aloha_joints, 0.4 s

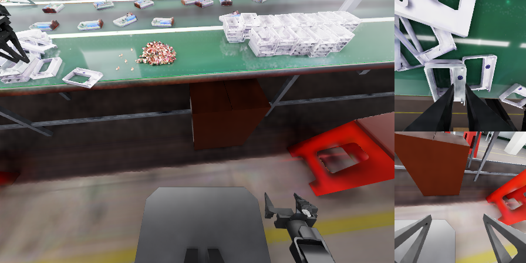R joints 55 7 -8 -116 -3 -1 3, 243 -284 -255, 86 -9 -51, -2 -99 15, 99. L joints 105 -58 -117 48 106 -2 -86, 605 572 42, -1 -2 -100, 18 -98 1, 20. Torso joints 200. Base. Camera 219 25 265, 50 0 -87, 0 -100 0
[1.833, -1.012, -2.037, 0.832, 1.848, -0.040, -1.499, 0.20, 0.953, 0.120, -0.143, -2.019, -0.050, -0.015, 0.044, 0.99, 0.200, 0.000, 0.000, 0.000]

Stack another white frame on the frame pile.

[1.829, -1.022, -2.042, 0.823, 1.842, -0.062, -1.483, 0.08, 0.953, 0.120, -0.143, -2.019, -0.050, -0.015, 0.044, 0.99, 0.200, 0.000, 0.000, 0.000]
